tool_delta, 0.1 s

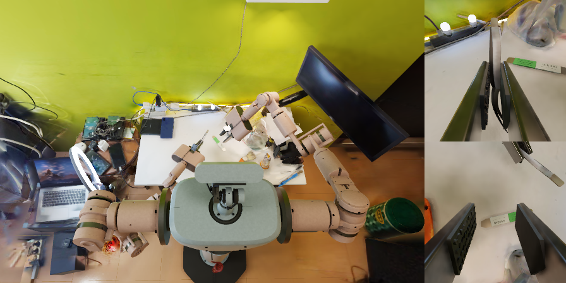R 83 1161 652, -49 86 -12, -37 -9 92, 37. L -45 1227 651, 43 35 83, 86 10 -50, 8. Camera 1291, 2 88 47, 100 -2 0

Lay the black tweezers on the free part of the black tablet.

R488500519482502533501 L494433500518495491492
